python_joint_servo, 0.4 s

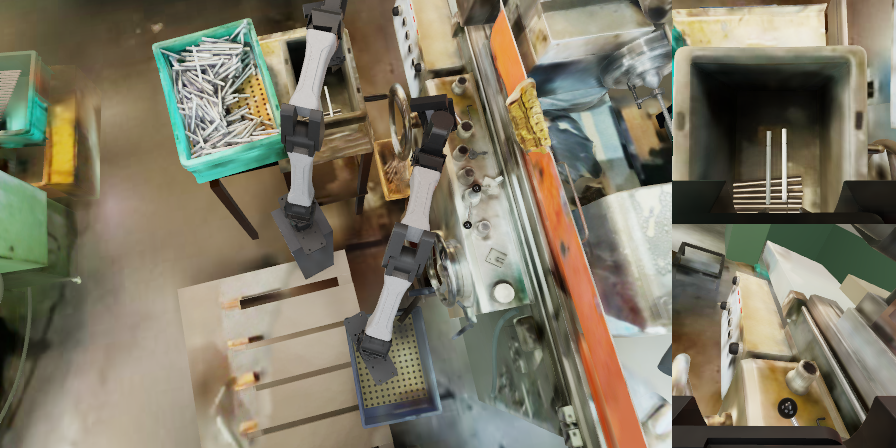R joints -135 136 116 4 -2 -26, 493 263 149, 65 71 -28, 75 -52 41, 45. L joints -132 112 119 -78 -9 -23, 257 512 190, 10 34 -93, 96 -30 0, 25. Camera -75 -144 1292, 12 22 -97, 88 -48 0
right.servo_j([-2.363, 2.368, 2.019, 0.062, -0.043, -0.456])
right.gripper.move(0.045)
left.servo_j([-2.296, 1.954, 2.076, -1.359, -0.148, -0.399])
left.gripper.move(0.025)

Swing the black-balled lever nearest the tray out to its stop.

right.servo_j([-2.363, 2.244, 1.894, 0.036, -0.068, -0.437])
right.gripper.move(0.044)
